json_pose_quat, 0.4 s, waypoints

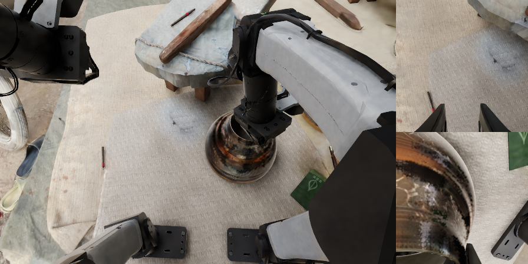R 221 -121 157, -26 -22 -94, -78 -53 34, 6. L 264 214 335, 48 0 -87, -3 -100 -1, 28. Camera 36 6 579, 44 4 -90, 4 -100 -3
{"right": {"position": [0.221, -0.121, 0.157], "rotation": [0.161, 0.872, -0.457, -0.065], "gripper": 0.006}, "left": {"position": [0.264, 0.214, 0.335], "rotation": [0.003, -0.968, 0.015, -0.250], "gripper": 0.028}}

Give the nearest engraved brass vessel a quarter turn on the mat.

{"right": {"position": [0.225, -0.098, 0.157], "rotation": [0.128, 0.758, -0.634, -0.085], "gripper": 0.000}, "left": {"rotation": [0.002, -0.968, 0.015, -0.250]}}
